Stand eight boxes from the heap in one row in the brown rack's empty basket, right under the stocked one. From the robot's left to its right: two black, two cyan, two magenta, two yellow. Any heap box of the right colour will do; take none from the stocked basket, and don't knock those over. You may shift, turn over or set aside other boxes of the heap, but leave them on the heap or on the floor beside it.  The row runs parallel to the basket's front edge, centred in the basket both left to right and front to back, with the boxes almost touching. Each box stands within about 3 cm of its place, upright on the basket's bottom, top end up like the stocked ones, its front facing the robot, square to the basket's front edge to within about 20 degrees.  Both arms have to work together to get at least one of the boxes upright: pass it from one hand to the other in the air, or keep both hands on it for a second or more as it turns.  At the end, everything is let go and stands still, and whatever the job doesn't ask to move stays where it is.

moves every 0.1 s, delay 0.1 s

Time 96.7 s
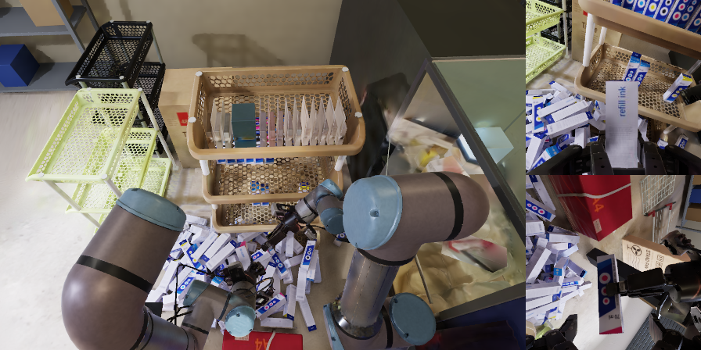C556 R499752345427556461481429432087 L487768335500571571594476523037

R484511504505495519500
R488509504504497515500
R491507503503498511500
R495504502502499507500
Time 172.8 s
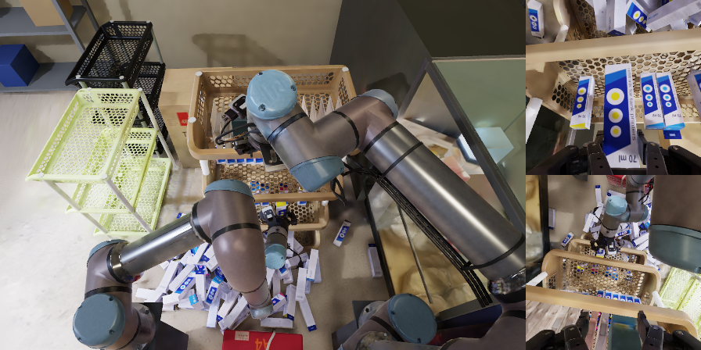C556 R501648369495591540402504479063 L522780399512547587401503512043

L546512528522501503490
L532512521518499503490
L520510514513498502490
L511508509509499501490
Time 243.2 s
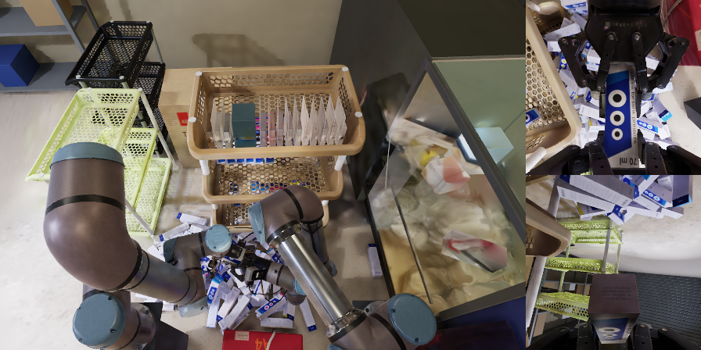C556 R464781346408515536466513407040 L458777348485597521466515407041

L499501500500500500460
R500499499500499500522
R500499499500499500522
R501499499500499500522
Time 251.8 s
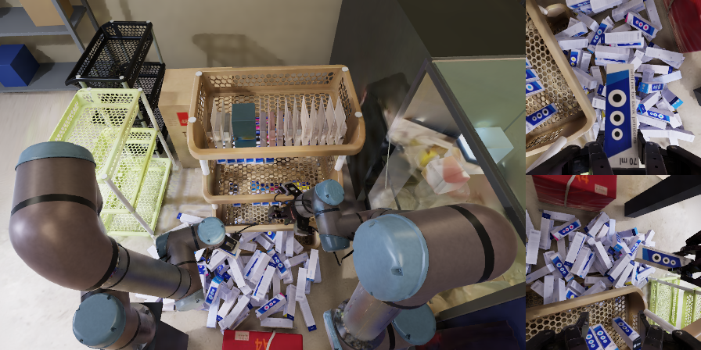C556 R512748368455588514411454501062 L456770357487595528455520413040

L551511565521533507490
L553512569523535510490
L552513570525536513490
L548514569527535516490
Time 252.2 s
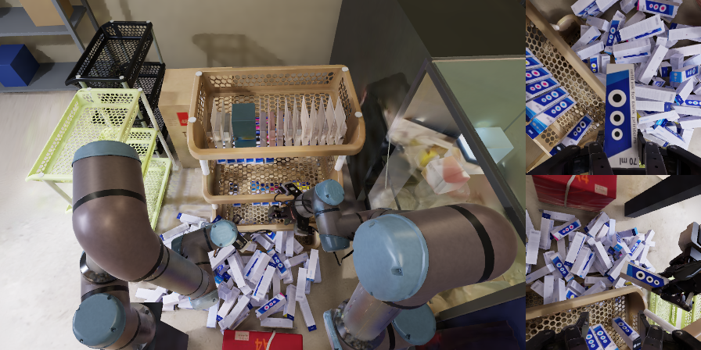C556 R512748368455588514411454501062 L468772371493588546433530432040

L542515566528534519490
L535515562529531521490
L526516555529528523490
L516516548529525524490
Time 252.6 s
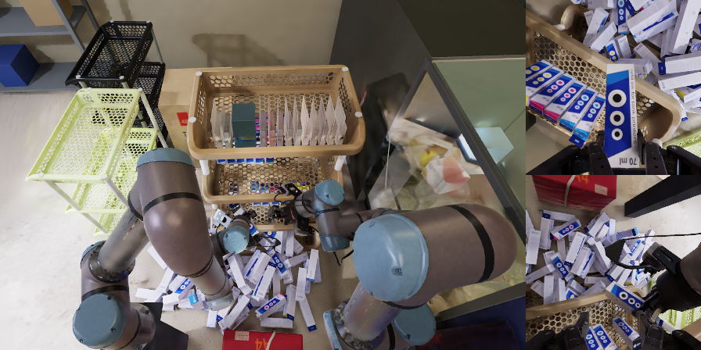C556 R512748368455588514411454501062 L480776388498574567413532462040

L507516540527521525490
L499515533525517524490
L492515526523513523490
L487514519520510522490
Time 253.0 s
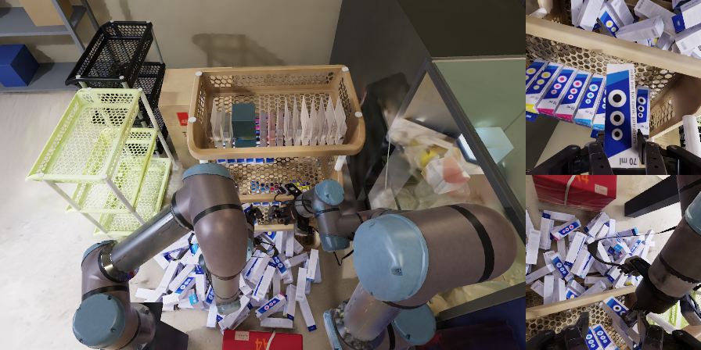C556 R512748368455588514411454501062 L483780398500556583403520486040

L484512513517507519490
L484510509513505516490
L487507505510503512490
L491505503506502507490
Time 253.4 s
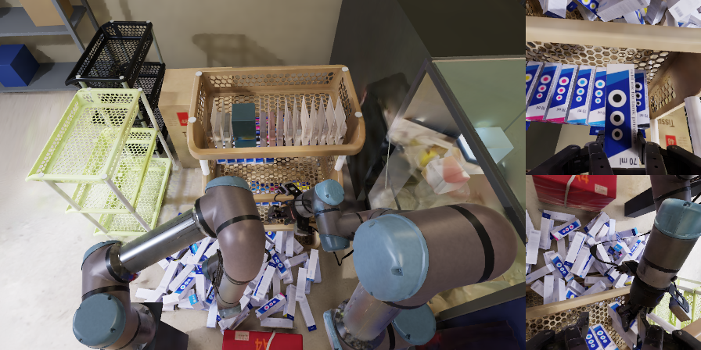C556 R512748368455588514411454500062 L480783402498543590400506495040

L495503501504501504490
L498501500
L499501500
hold
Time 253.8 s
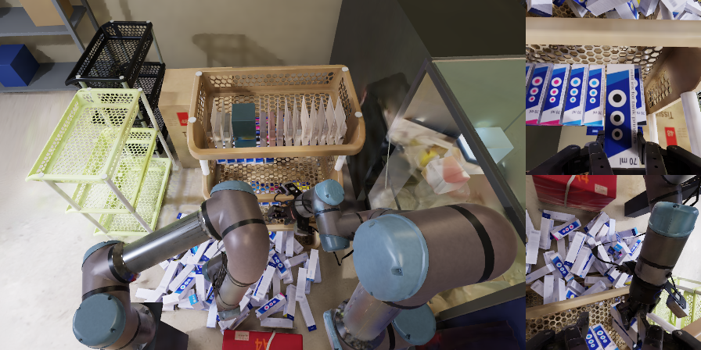C556 R512748368455588514411454500062 L478784403497539592400502496040

hold
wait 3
L500504504
L500508508
L500512512
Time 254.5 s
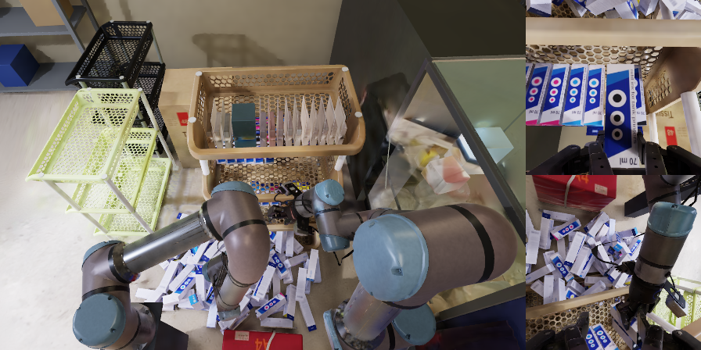C556 R512748368455588514411454500062 L478784403497538592400501497040

L500515515501500500490
L500517517
L500517517502500500490
L500518518
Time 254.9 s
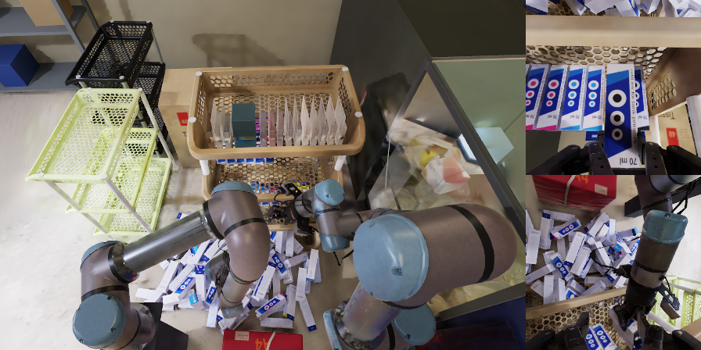C556 R512748368455588514411454500062 L479787406497537593400501497040

L500517516502500500490
L499517517
L499517517502500501490
L499517517
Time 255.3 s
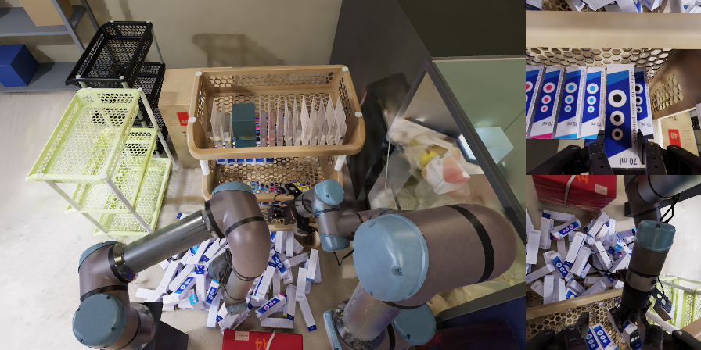C556 R512748368455588514411454500062 L479791410497536593400501497040

L500517517502500501490
L500518517
L500518518502500500490
L500515515
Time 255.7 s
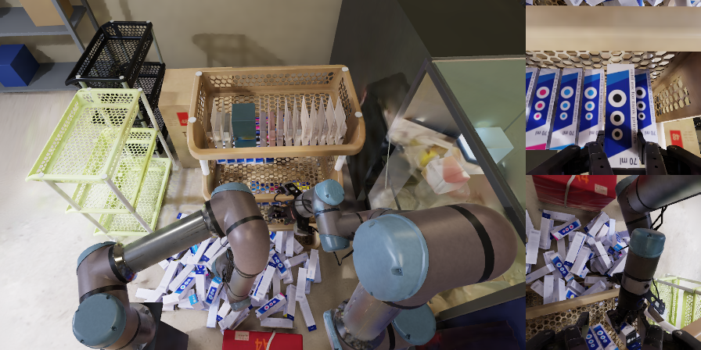C556 R512748368455588514411454500062 L479795414497534594400501497040

L499513517
L499511518
L499510518
L499508519
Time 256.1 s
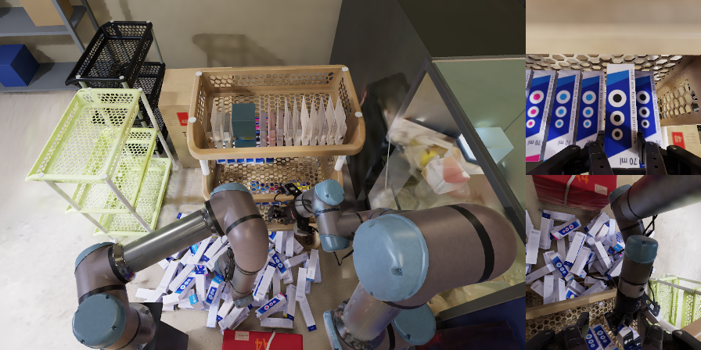C556 R512748368455588514411454500062 L479799418497533594400501497040

L499507520
L499506516
L499506512
L499505507500500500514
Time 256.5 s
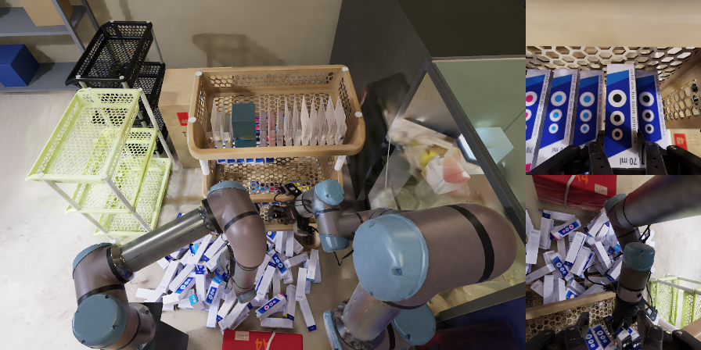C556 R512748368455588514411454500062 L479801422497533594400501497040

L499504504500500500512
L499503502500500500512
L499502501500500500512
L499501501500500500509
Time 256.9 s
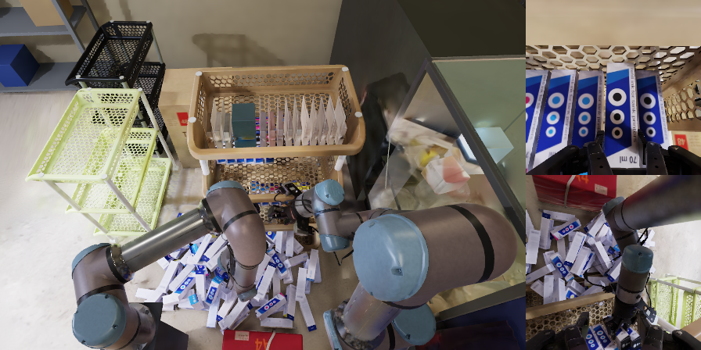C556 R512748368455588514411454500062 L479802424497533594400501497048

hold
L500506498496500500500
L500511494492501499500
L501516492487501499500
L501517491486501499500
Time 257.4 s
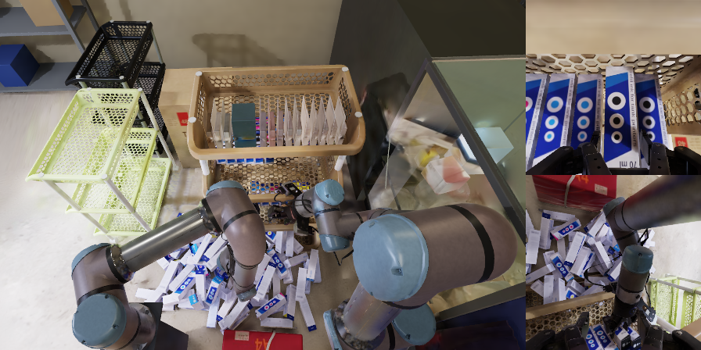C556 R512748368455588514411454500062 L479803423498536593400501497052

L501519490484500499500
L501520489484500499500
L501521488483500499500
L501520489484500499500
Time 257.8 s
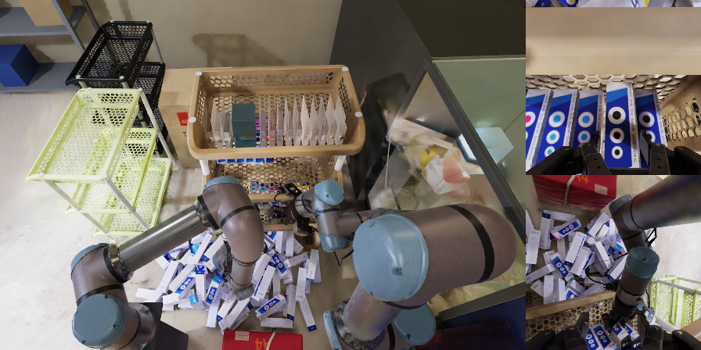C556 R512748368455588514411454500062 L479808421498547588400501498052

L501520488483500499500
L501520488483500499500
L501521488483500499500
L501520488483500499500
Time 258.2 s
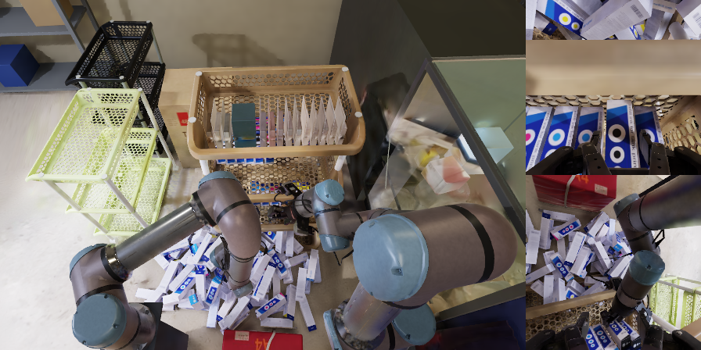C556 R512748368455588514411454500062 L479814418499559581400501498052

L501518489485500499460
L501517490486500499460
L500513493490500499460
L500510495493500499490
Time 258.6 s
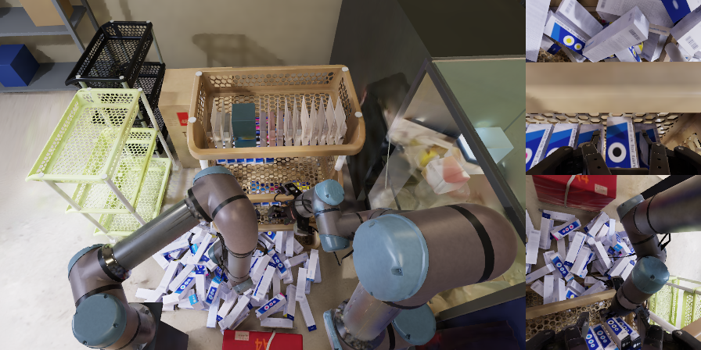C556 R512748368455588514411454500062 L480819416499569572400501498046

L500508499497500500473
L500507501499500500488
L500505507
L499504511501500500500
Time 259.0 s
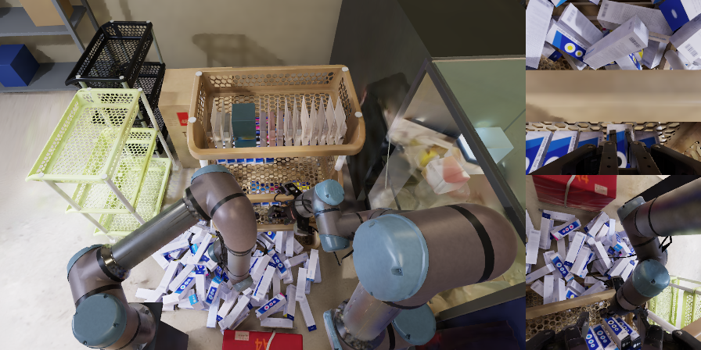C556 R512748368455588514411454500062 L480821415499572570400501498012

L499502516502500500500
L499501518503500500500
L499501519503500500500
L498501520503500500500
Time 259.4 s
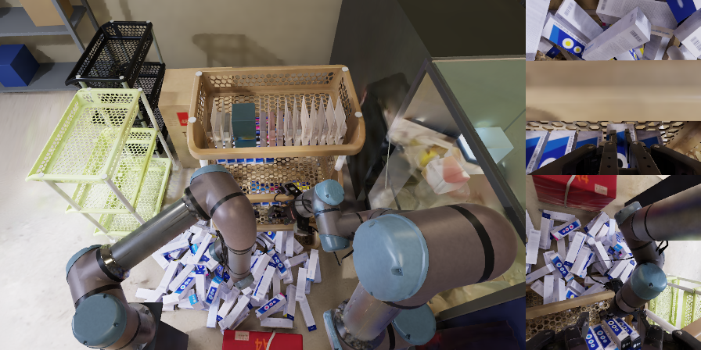C556 R512748368455588514411454500062 L480822418500571571400501498012

L498500518503500500500
L498500516
L499498510
L499497504502499500500
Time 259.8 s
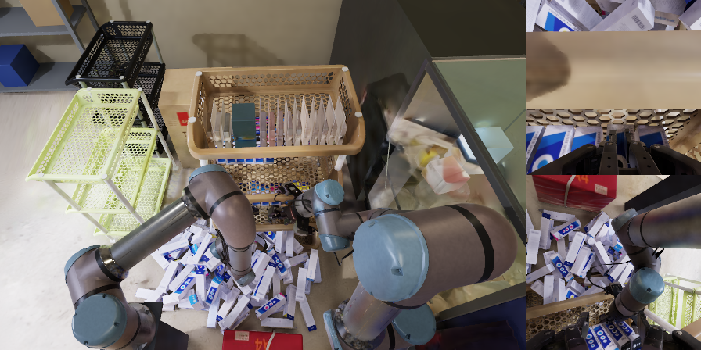C556 R512748368455588514411454500062 L479822423500569572400501498012

L500492497503499500540
L500489491503499501540
L501488488503500501540
L501484488504500501540
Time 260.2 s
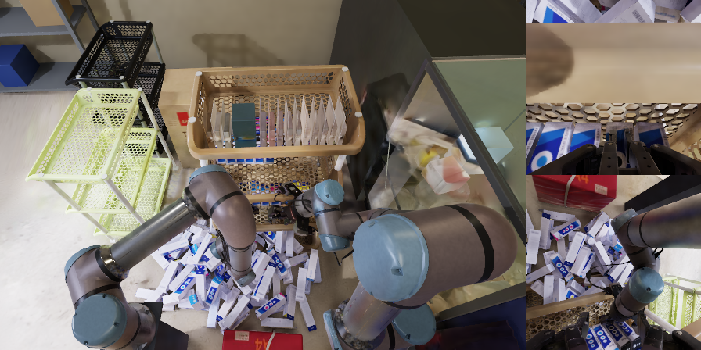C556 R512748368455588514411454500062 L479821423499568574400501498019

L501480489505500500537
L501477490506500500522
L501475491506500500510
L501474491506500500510
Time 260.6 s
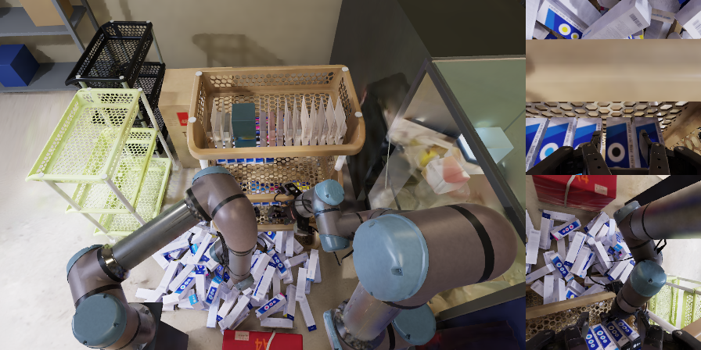C556 R512748368455588514411454500062 L479817420499565576400501498056

L501477492506500500500
L501483494504500500500
L501488496
L501493498
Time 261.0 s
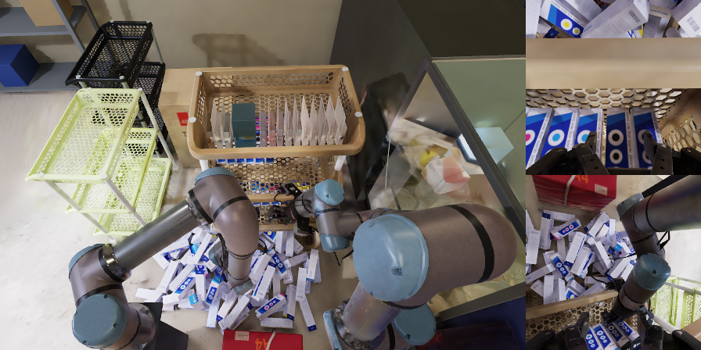C556 R512748368455588514411454500062 L479812418499561579400501498062

L501495499
L501496500
L501497500
L501497500
L501498500
L501498500
hold
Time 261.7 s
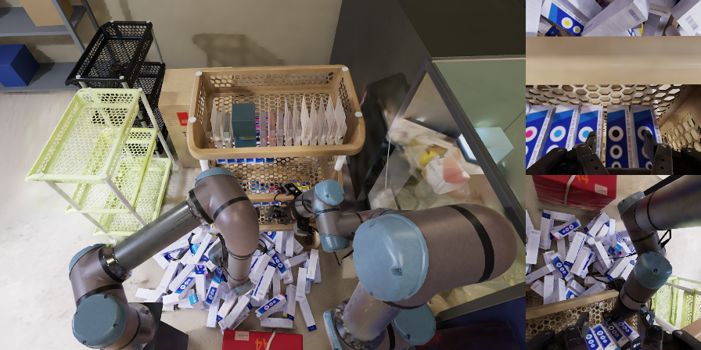C556 R512748368455588514411454500062 L479811418499560580400501498062

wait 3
L505497495
L517490482
L532480463499499500500
L546468443
L554456425
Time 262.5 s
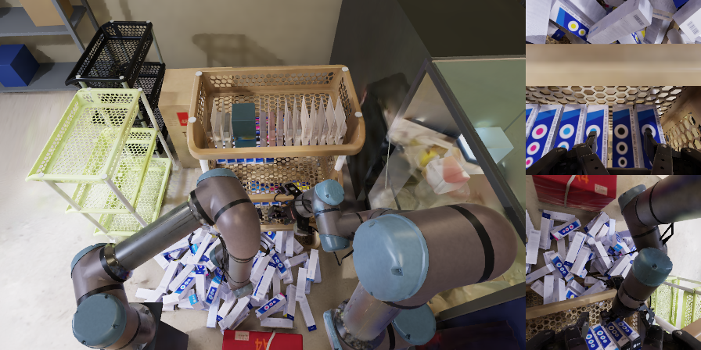C556 R512748368455588514411454500062 L483809414499561579400501498062

L554448413501499500500
L548445410503500500500
L538449417505500500500
L527459435505501500500
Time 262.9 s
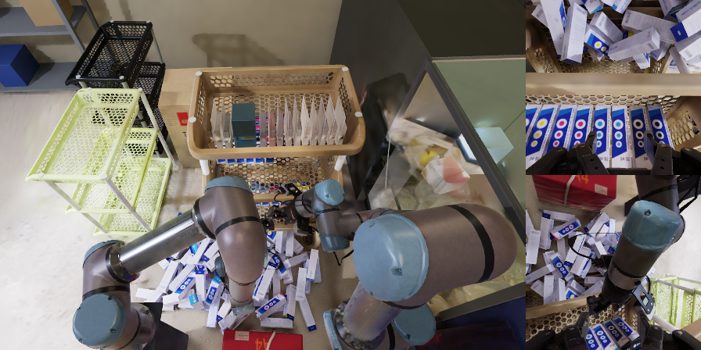C556 R512748368455588514411454500062 L495797394498561580400501497062

L516472456504501500500
L509483474
L504491487
L502496494
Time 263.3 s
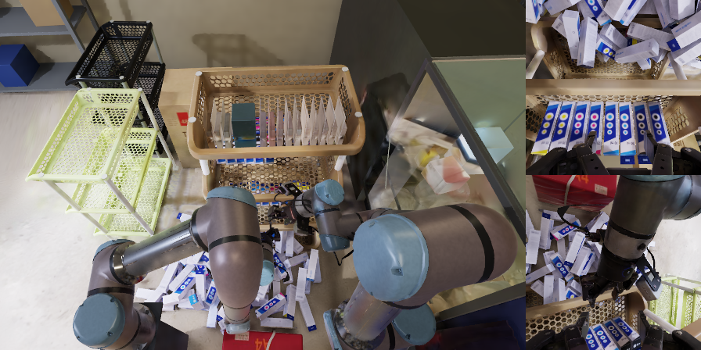C556 R512748368455588514411454500062 L500789381499558582400501498062

L501498498
hold
hold
hold
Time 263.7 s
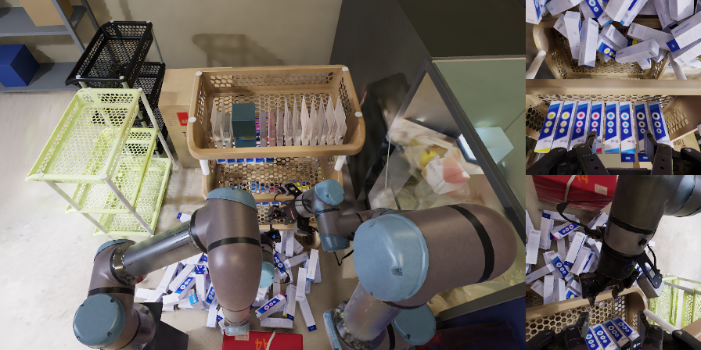C556 R512748368455588514411454500062 L500788380499557582400501498062

hold
hold
hold
hold
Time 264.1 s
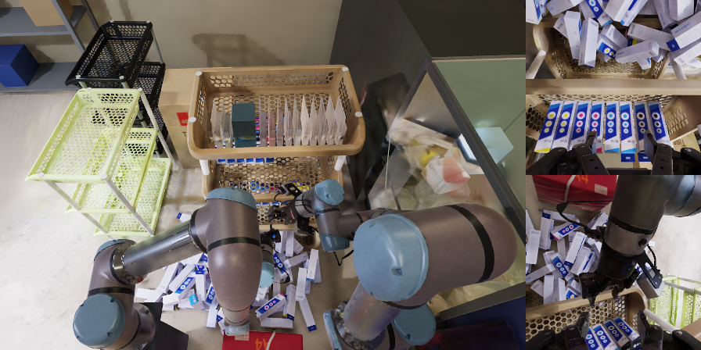C556 R512748368455588514411454500062 L500788380499557582400501498062

hold
hold
hold
hold
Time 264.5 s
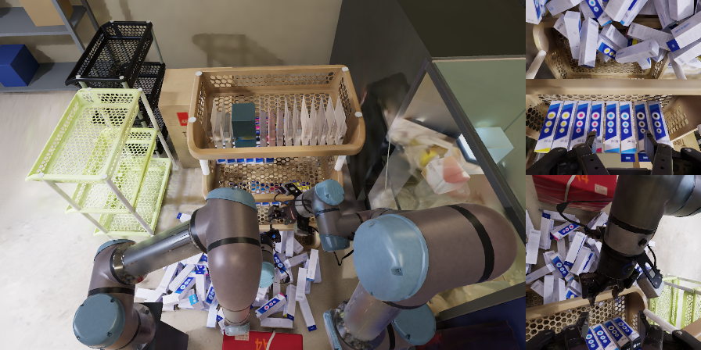C556 R512748368455588514411454500062 L500788380499557582400501498062

hold
hold
hold
hold
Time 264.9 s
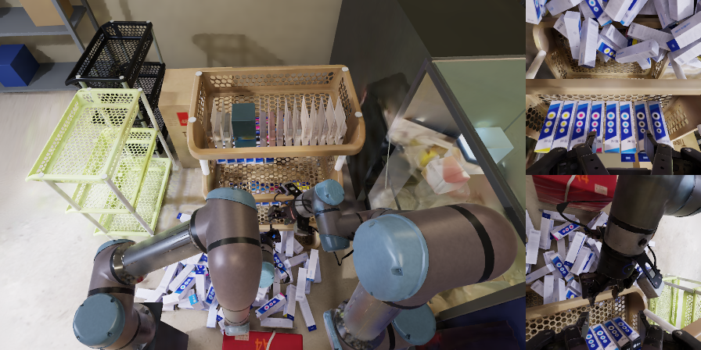C556 R512748368455588514411454500062 L500788380499557582400501498062

done
